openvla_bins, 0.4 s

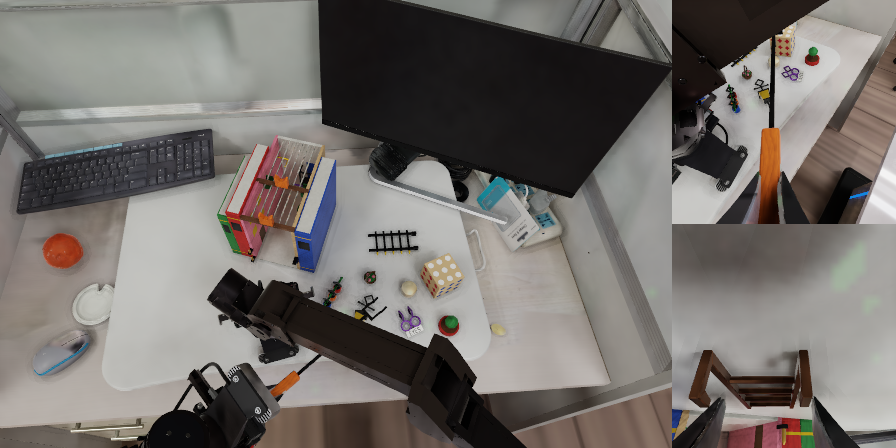R -134 143 881, -13 -1 99, -97 22 -13, 57. L -90 241 640, 64 -21 74, 65 67 -37, 14. Camera 851, 0 -49 -87

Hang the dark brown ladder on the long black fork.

128 128 128 127 128 128 63 128 128 128 128 128 128 0
